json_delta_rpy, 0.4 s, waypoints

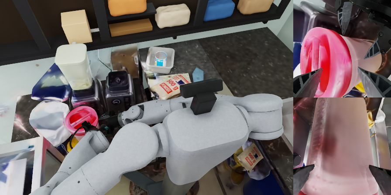R 349 350 173, 21 87 -45, -97 23 1, 83. L 300 385 243, 70 17 -69, -61 -36 -70, 53. Camera -216 222 1168, 56 -15 -81, -25 -97 0

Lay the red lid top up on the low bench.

{"right": {"position": {"x": 2.5, "y": -1.5, "z": -0.7}, "rotation": {"roll": -0.3, "pitch": -0.2, "yaw": 0.0}}, "left": {"position": {"x": 0.7, "y": -0.8, "z": 7.5}, "rotation": {"roll": -0.1, "pitch": -0.3, "yaw": -0.3}, "grip": 0.66}}
